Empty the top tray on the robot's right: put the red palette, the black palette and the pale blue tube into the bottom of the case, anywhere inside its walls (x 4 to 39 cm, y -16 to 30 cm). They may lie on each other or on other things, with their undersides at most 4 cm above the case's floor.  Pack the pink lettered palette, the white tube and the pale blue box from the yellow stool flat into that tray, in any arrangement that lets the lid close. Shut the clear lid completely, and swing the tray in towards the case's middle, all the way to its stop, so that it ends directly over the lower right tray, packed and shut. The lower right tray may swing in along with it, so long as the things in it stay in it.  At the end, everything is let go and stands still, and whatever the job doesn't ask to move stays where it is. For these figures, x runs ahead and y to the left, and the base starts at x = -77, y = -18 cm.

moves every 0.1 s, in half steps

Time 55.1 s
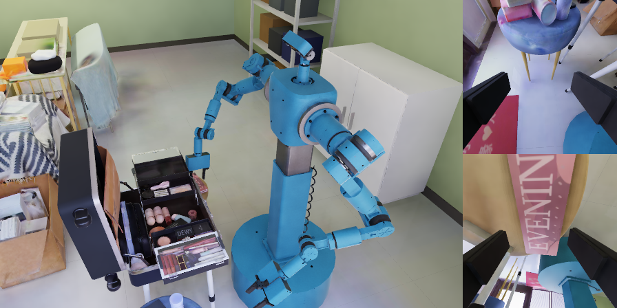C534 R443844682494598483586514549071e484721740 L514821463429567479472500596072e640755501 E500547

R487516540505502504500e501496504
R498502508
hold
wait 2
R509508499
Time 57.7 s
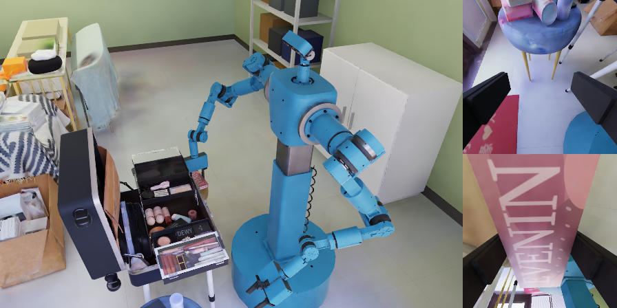C534 R445843682506600492589499546065e477720734 L515821463429567478471500596072e640755501 E500547

R555426480497518497490
R547422479495518496490
R535416477496520494490
R511410478496520494490
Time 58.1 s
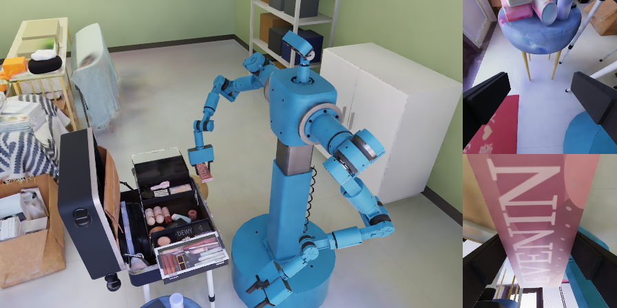C534 R454826677508599488595496532065e480713742 L515821463429567479471500596072e640755501 E500547

R494406479495518496490
R485408481497520497490
R483410480497520497490
R484408478495518496490
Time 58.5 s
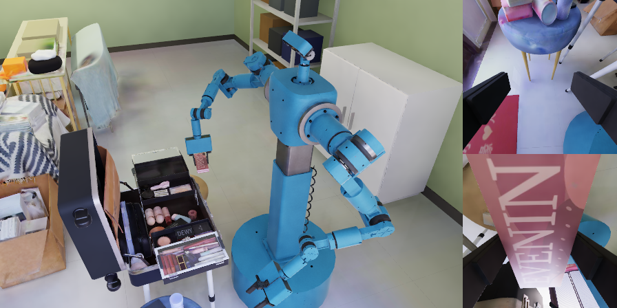C534 R452806672510598484598493518065e479706746 L515821463429567479471500596072e640755501 E500547

R486408479495518496490
R483406480497520497490
R483404480497520497490
R484406478494518498490e497492503
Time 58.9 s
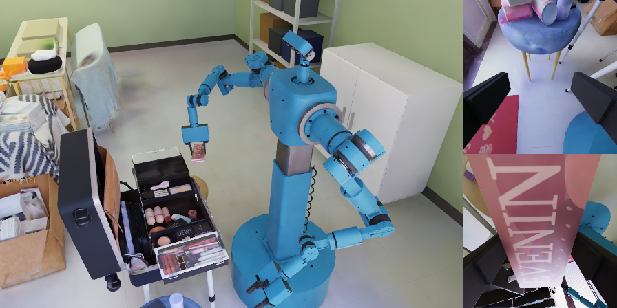C534 R449785668510597480600491503065e478701748 L515821463429567479471500596072e640755501 E500547

R484408478494518498490e496498499
R492448485497510497490
R497492497
hold
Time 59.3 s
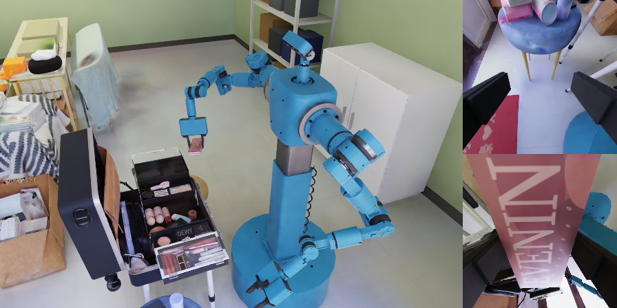C534 R447775665510597477599489497065e477700747 L515821463429567479471500596072e640755501 E500547

hold
hold
R487500496501504503490e496504494
R446498485504516508490e481516475
R397496469505530510490e462532448
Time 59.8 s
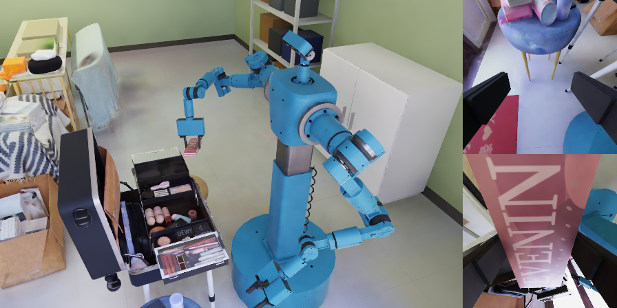C534 R439776664505598479599493487065e474703743 L515821463429567479472500596072e640755501 E500547

R364492453505542512490e447544422
R345486439504556514490e440552397
R350484432503564509490e440554378
R370490427501570504490e447552364
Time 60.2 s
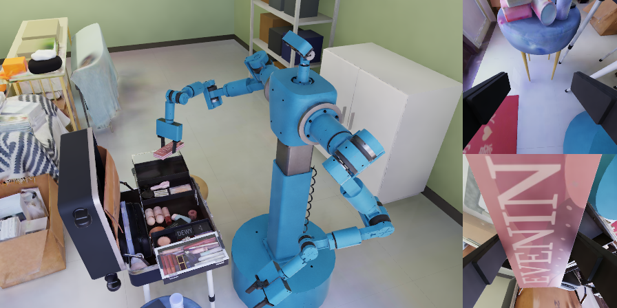C534 R407773653488598485583502445065e463713721 L514821463429567479472500596072e640755501 E500547

R400500426501572498490e457546356
R434508431501568492490e469538360
R462518434503560490490e480530366
R487522441504550489490e491522384
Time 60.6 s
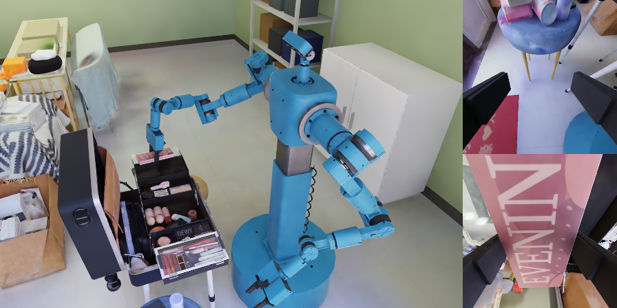C534 R394776640488599494546501411065e457721694 L515821463429567479471500596072e640755501 E500547

R501520456504536489490e496514413
R504512474502522492490e498506447
R504504487501508496490e500502479
R501502496
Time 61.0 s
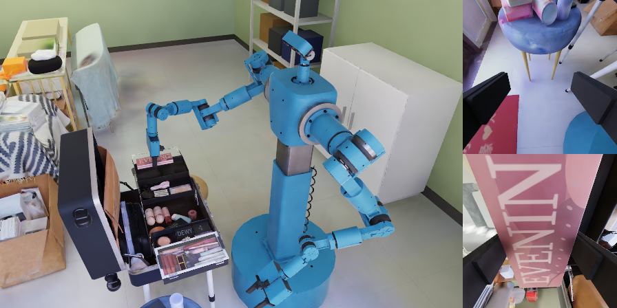C534 R394778635492600497533500406065e456722683 L515821463429567479471500596072e640755501 E500547

hold
hold
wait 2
R500512500
R500524500
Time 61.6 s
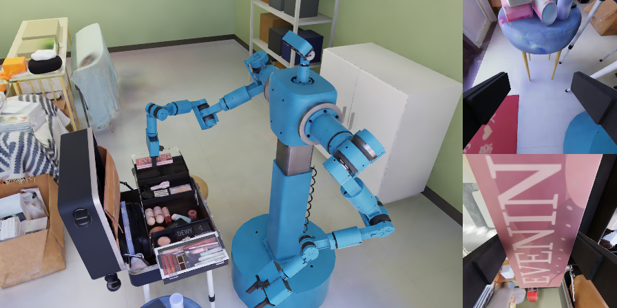C534 R393779635492600497533500406065e456723683 L515821463429567479471500596072e640755501 E500547

R502528501
R502528501
R499526502
R502526501
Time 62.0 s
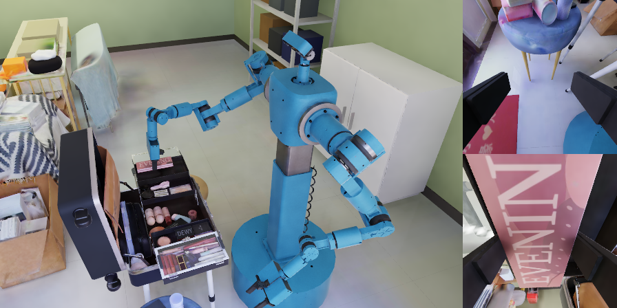C534 R393784635492600497533500405065e457724682 L515821463429567479471500596072e640755501 E500547

R502528501
R500528500
R500518500
R502510501e509512492
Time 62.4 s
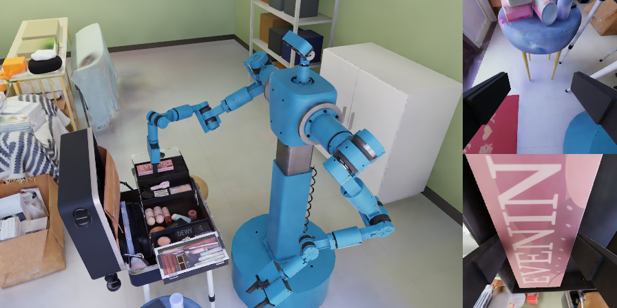C534 R393789635491600497533500406065e459726682 L515821463429567479471500596072e640755501 E500547

R500504500500500500514e506510494
R503502497498500499507
hold
hold
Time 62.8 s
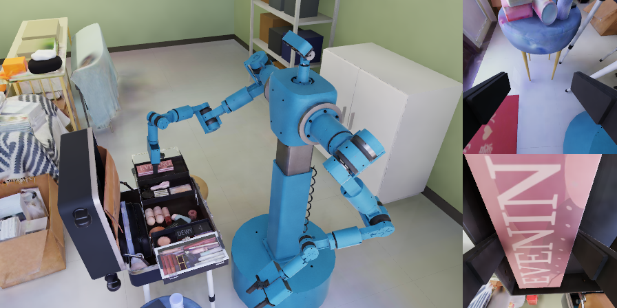C534 R393790635491600497533500406072e459727681 L515821463429567479471500596072e640755501 E500547

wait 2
R499492502
R499486502
R503458505499498504500
R506432508496496505500
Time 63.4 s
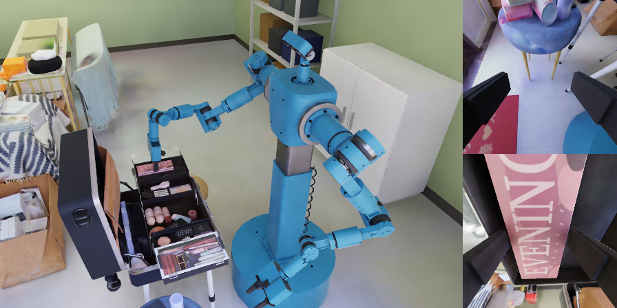C534 R395784636491600497534500406072e460727685 L515821463429567479471500596072e640755501 E500547

R516440528488492511500
R528454545479488519500
R536460552477486520476
R537460556479486520476
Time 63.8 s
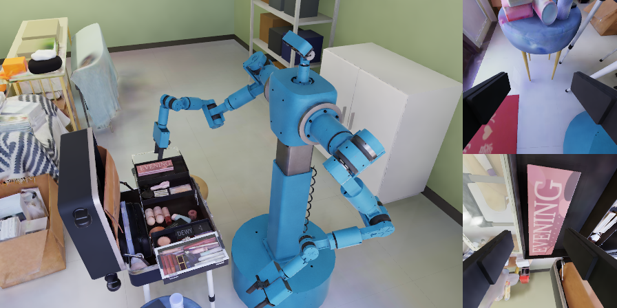C534 R400772644479596480544491410056e467732703 L515821463429567478471500596072e640755502 E500547

R536458551479486520488
R538460552479488520500
R535460555479488519500
R535462553479486519500
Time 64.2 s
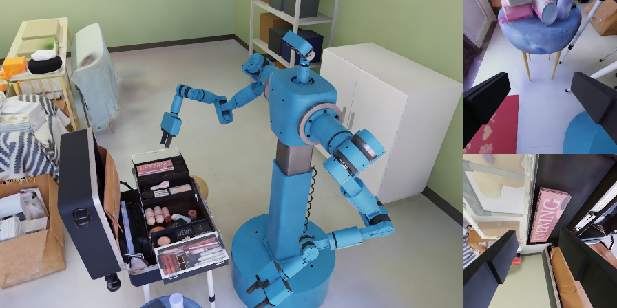C534 R408763655467586462555484418049e481736722 L515821463429567479471500596072e640755501 E500547

R519480533488494511500
R506502513
R502500501
hold
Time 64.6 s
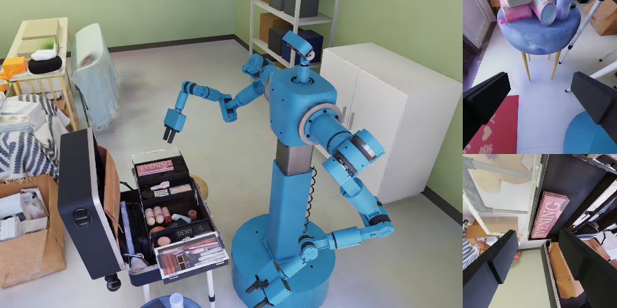C534 R410761659465584458556483419049e489736729 L514821463429567479472500596072e640755501 E500547

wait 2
R508518515501498498500e514496517
R534562559499494491500e554486563
R562604614499492485500e595466610
R578612655501496484500e613436631
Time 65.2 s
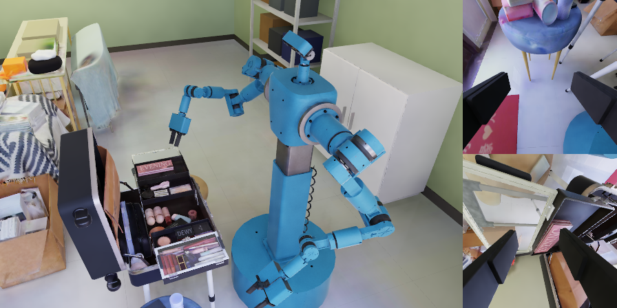C534 R418775672473585454560478423049e500731742 L515821463429567478471500596072e640755502 E500547

R576592674502500488500e612408629
R562560652502502492500e588406600
R537532606505504497500e552430561
R517514545e521472521
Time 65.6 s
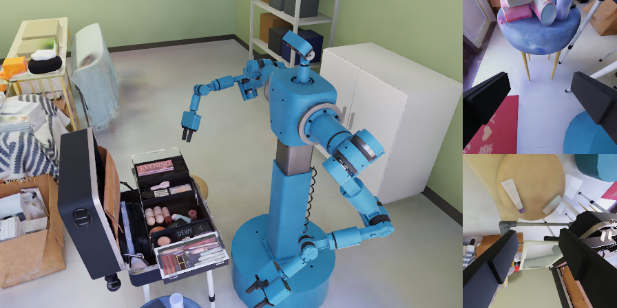C534 R429786700475587457557477421049e517716761 L514821463429567479472500596072e640755501 E500547

R505504510
hold
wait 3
R497510497e497504497
R488540490498500499500e487516488
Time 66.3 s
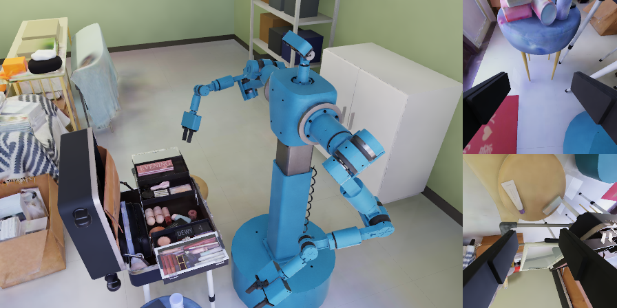C534 R428789700475587457557477421049e516717760 L514821463429567479472500596072e640755501 E500547

R474580481e475532473
R464612474497500501500e465544459
R463634471501498503500e457548449
R460644468506496506500e448550439
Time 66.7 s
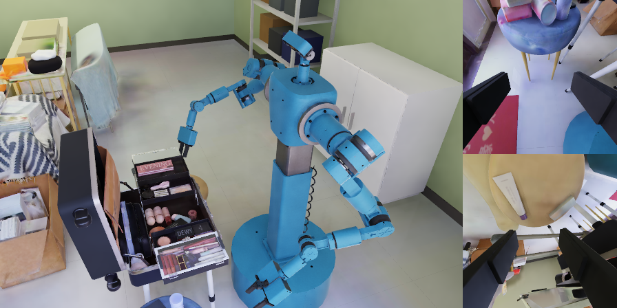C534 R420814695474586457559479422049e508725751 L514821463429567479472500596072e640755501 E500547

R458638472512492510500e445546434
R455632477515490511500e441542429
R456608488517490512500e446534433
R456582488517488514500e452526439
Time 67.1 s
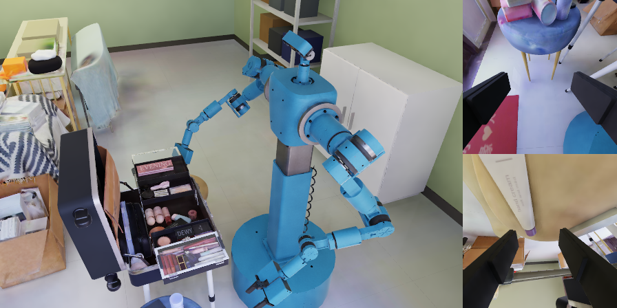C534 R410840692469588465566494425049e497734738 L514821463429567479472500596072e640755501 E500547

R462558494515490511500e463518452
R476530497508494507500e478510470
R490510497e493504489
hold
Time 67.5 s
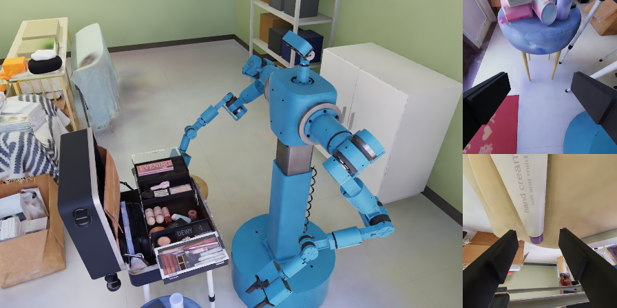C534 R406845691466589468569500427049e492736732 L515821463429567479471500596072e640755501 E500547

hold
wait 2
R496506505497494501500
R491512510495488503500
R492518506496494501500
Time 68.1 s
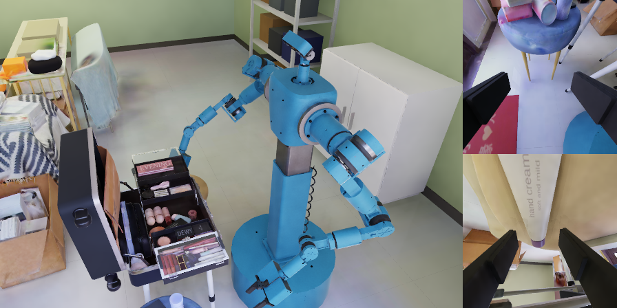C534 R405848693467588465573500432049e491737729 L515821463429567479471500596072e640755501 E500547

R496524499
R499526497
R499522497
R499514497
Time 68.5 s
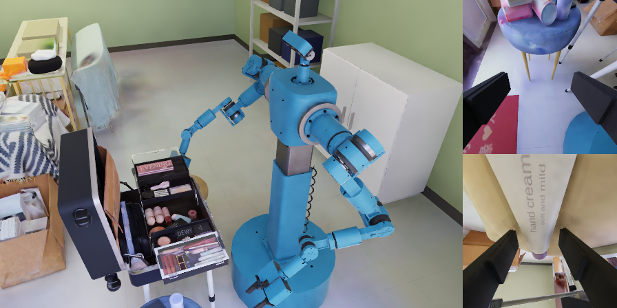C534 R405853693467588465573500432049e489740724 L515821463429567479471500596072e640755501 E500547

R500508500
R500504500500500500471
R500502500500500500471
R500500500500500500483
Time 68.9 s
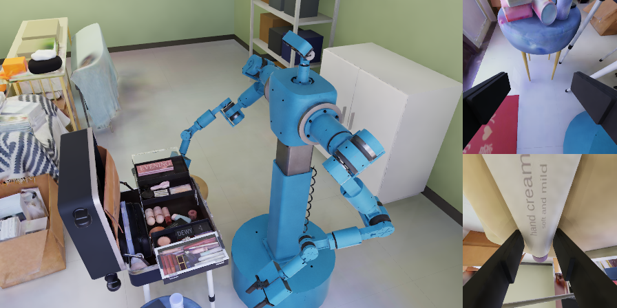C534 R405853693467588465573500432035e489740723 L515821463429567479471500596072e640755501 E500547

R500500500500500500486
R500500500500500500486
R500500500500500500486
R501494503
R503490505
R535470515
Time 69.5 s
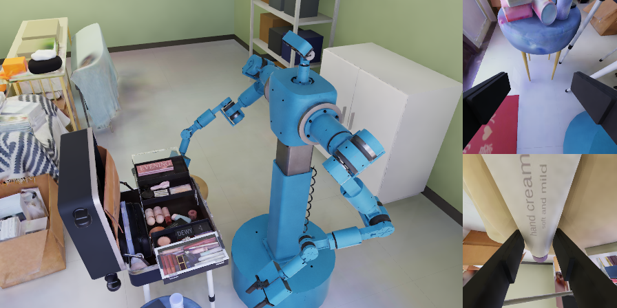C534 R405851692467587464573499431034e490738726 L515821463429567479471500596072e640755501 E500547

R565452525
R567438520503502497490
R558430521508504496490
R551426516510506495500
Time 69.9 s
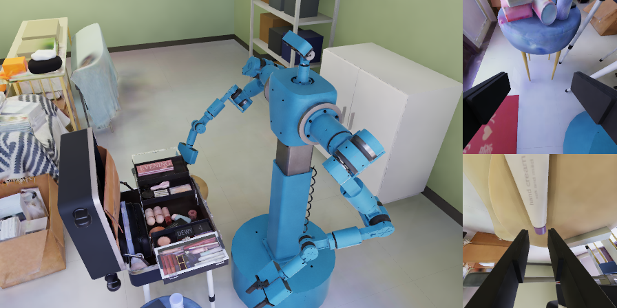C534 R419837696468589468570500429022e500728745 L515821463429567479471500596072e640755501 E500547

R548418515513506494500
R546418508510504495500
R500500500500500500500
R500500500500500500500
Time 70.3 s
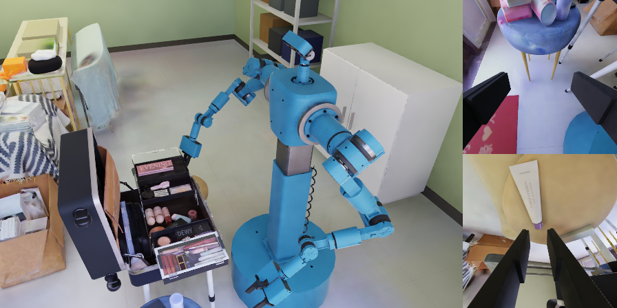C534 R425828698470591473568501427020e505722752 L514821463429567479472500596072e640755501 E500547

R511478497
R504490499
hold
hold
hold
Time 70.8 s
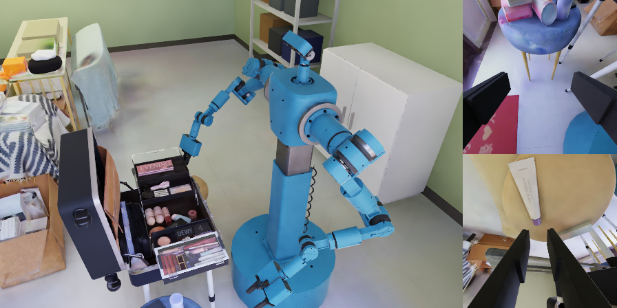C534 R424825697469591473568501427020e504721753 L515821463429567479471500596072e640755501 E500547

R496510499501498498510
R493522496503496499510
R488524492503494499500
R490524493501494498500
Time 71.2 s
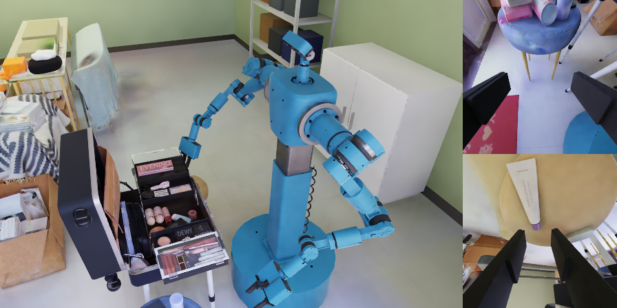C534 R424830697472592474570501429030e502723750 L515821463429567479471500596072e640755501 E500547

R489524494501496498500
R495514496
R493514496503496499511
R491522495503496499511
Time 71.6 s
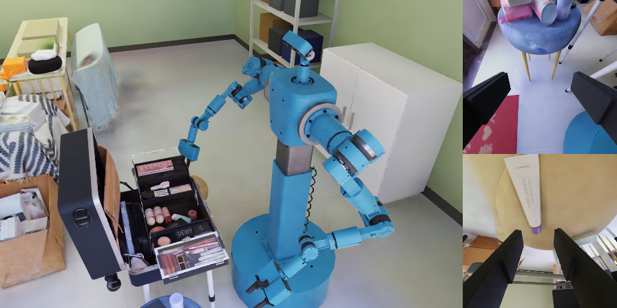C534 R422834696474593475572502431039e499725747 L515821463429567479471500596072e640755501 E500547

R491522495501496498500
R493518496
R491516495503496499500
R493516496
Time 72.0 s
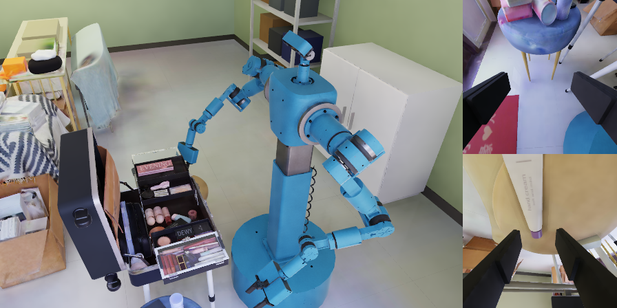C534 R420838696476594475574501433041e497728743 L515821463429567479471500596072e640755501 E500547

R495512496
R497512497501498498511
R494512498501496498511
R494508498
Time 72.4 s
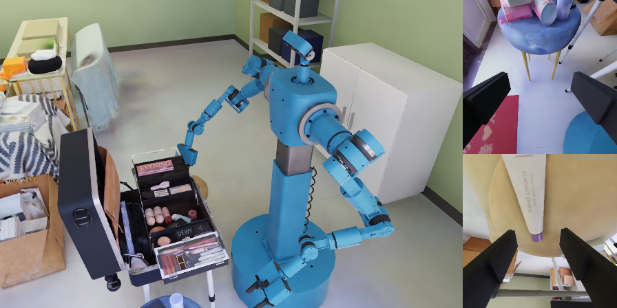C534 R420841695477594475576501434051e495729741 L515821463429567479471500596072e640755501 E500547

R497508497
R497510497501498498500
R496508499
R494506498
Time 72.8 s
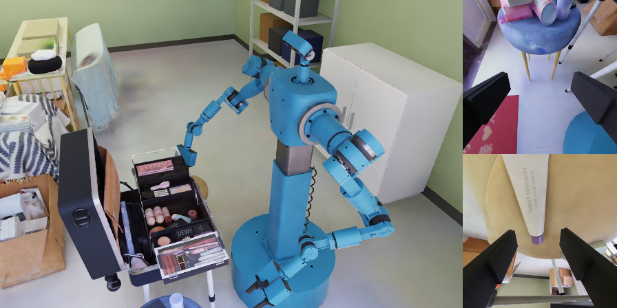C534 R419843695478594475576501435051e494730739 L515821463429567479471500596072e640755501 E500547

R499508497500498500500
R499506497
R498504499
R496504499502498501500
